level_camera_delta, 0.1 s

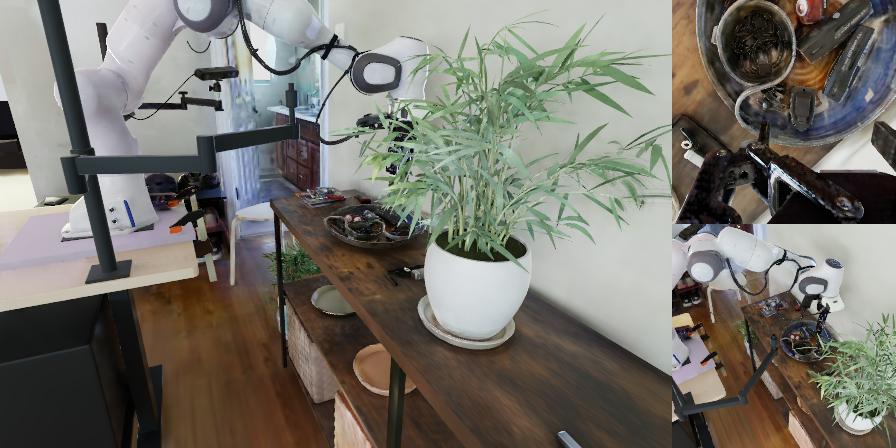R 164 266 988, -4 100 1, 46 1 89, 87. Camera 423, 0 36 93, 100 0 0

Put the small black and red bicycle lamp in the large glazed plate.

R496502501500501500501
